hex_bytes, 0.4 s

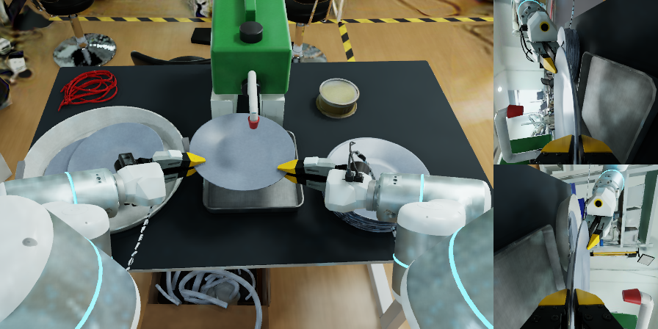R 90 731 579, -93 24 30, -21 -97 13, 3. L -97 728 596, 84 31 45, -28 95 -14, 4. Camera 845, 1 78 63, 100 -1 0

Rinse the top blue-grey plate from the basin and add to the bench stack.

7E07EE7B5800800800FFF8287E584F800800800FFF
